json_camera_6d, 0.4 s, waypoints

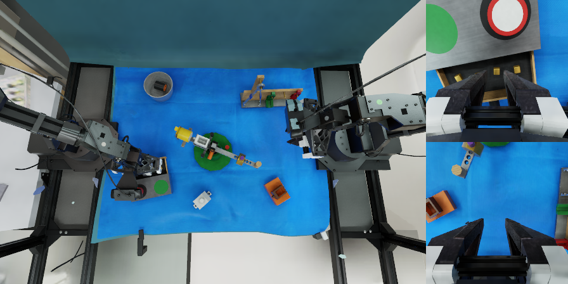R 223 -17 593, -36 23 90, -5 -97 23, 28. L -246 105 729, -2 39 92, -100 0 -2, 22. Camera 772, 2 -23 -97
{"right": {"position": [0.223, -0.017, 0.593], "rotation": [-0.932, -0.040, -0.359, -0.046, -0.973, 0.228], "gripper": 0.028}, "left": {"position": [-0.246, 0.105, 0.729], "rotation": [0.003, 0.920, -0.393, -1.000, -0.003, -0.016], "gripper": 0.022}}

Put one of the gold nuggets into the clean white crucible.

{"right": {"position": [0.223, -0.017, 0.593], "rotation": [-0.933, -0.039, -0.359, -0.047, -0.972, 0.229], "gripper": 0.028}, "left": {"position": [-0.248, 0.107, 0.736], "rotation": [0.003, 0.919, -0.395, -1.000, -0.005, -0.018], "gripper": 0.021}}
